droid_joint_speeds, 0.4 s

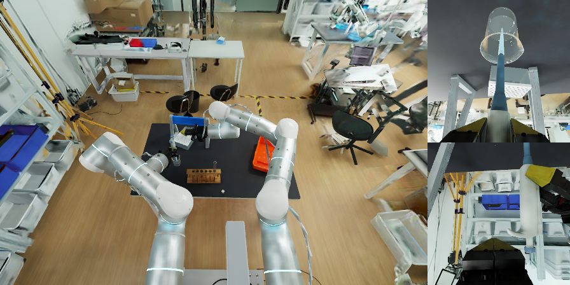R joints -105 23 14 86 143 114 40, 793 252 297, 15 96 -24, -99 16 1, 0. L joints 107 57 65 109 58 139 104, 738 317 188, 84 -22 -50, 26 97 1, 22. Camera -80 48 1269, 63 -1 -77, 1 -100 2

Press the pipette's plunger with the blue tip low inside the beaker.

[-0.19, -0.10, 0.36, 0.04, -0.12, 0.20, 0.17, 1.00, 0.00, 0.00, 0.00, 0.00, 0.00, 0.00, 0.00, 1.00]
